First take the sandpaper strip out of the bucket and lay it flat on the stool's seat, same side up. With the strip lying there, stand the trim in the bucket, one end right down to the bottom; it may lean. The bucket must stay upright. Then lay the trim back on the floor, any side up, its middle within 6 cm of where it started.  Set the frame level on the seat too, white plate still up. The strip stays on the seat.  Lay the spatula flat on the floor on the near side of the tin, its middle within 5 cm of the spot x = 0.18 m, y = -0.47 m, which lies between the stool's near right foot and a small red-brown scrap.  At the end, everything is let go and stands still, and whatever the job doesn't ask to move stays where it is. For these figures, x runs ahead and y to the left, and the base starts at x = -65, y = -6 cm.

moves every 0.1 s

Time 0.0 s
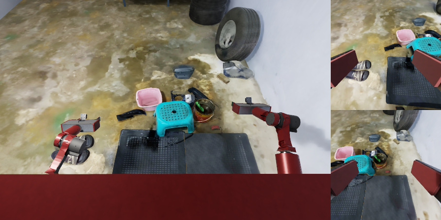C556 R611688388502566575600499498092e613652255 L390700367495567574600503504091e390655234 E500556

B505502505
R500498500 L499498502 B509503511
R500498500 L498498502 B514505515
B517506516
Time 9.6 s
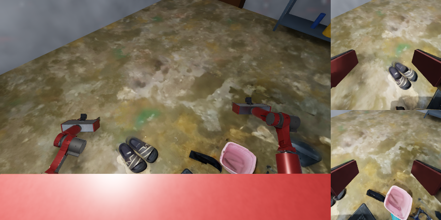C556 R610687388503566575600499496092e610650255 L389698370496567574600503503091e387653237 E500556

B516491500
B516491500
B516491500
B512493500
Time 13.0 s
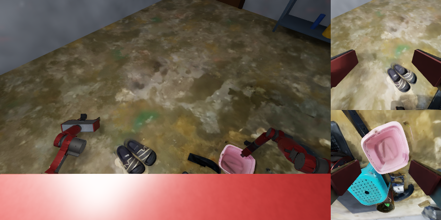C556 R640765341499600500583501556083e625637287 L391700369495567574600503504091e391656236 E500556

R501512502
R501512502
R501515501
R500510499
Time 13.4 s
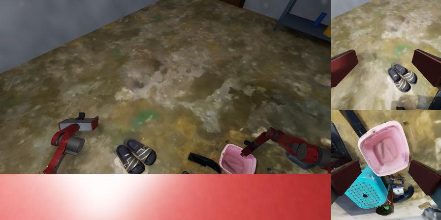C556 R639764338500600500584500555082e625631289 L389695366495567574600503504091e388654233 E500556

R500510500
R500513500 L501495500
R500515500 L501497500
R500515500 L500497500
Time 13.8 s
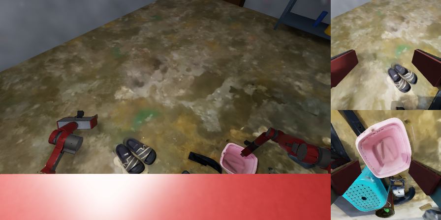C556 R640766339500600500583500555082e627632289 L391692366495567574600503504092e389656234 E500556

R500515499500499500500 L500496500
R500515500 L500495500
R500515500 L500495499
R500511500 L500495499
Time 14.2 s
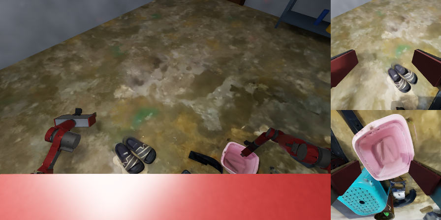C555 R640765347500600500583500556082e626631298 L390686374495567574600503504092e388654243 E500556

R500510500 L500494500
R500513500 L500493500
R500515501 L500496500
R500515500 L500496500
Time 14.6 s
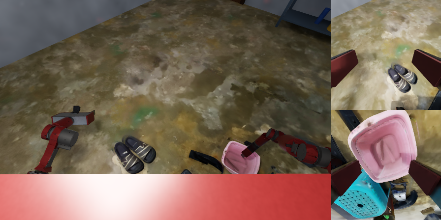C556 R639760338500600500583500555082e624626290 L389676368495567574600503503092e385649239 E500556

R500515500 L500495500
R500515500 L500495500
R500515500 L500495499
R500510499 L500495499
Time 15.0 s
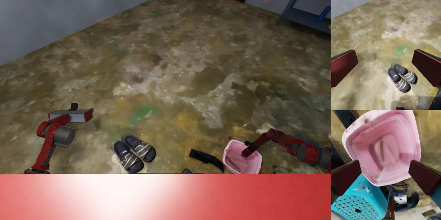C556 R637769342500600500583500556082e623635294 L386679370495567574600503504092e383658243 E500556

R500510500 L500495500
R500513500 L500493500
R500516500 L500495500
R500515500 L500496499
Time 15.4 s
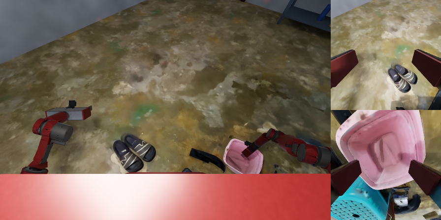C555 R640765344500600500583500555082e625631295 L389669373495567574600503504092e385653248 E500556

R500515500 L501496499
R500515500501499500500 L500495500
R501515500 L500495500
R500510500 L500494499
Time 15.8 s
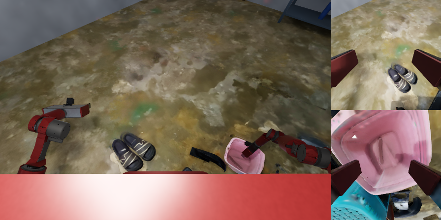C556 R639766342500600501583500556082e624632293 L388665371495567574600503504092e384654248 E500556

R500510500 L500495500
R500513500 L500494500
R500515500 L500496500
R501515500 L500496500
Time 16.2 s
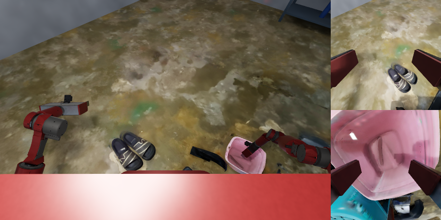C556 R641764342500600501582500557082e627630293 L391658368494567574600503505092e387651248 E500556

R500515500 L500496499
R500515501 L500496500
R500515500 L500495500
R500511499 L500494500
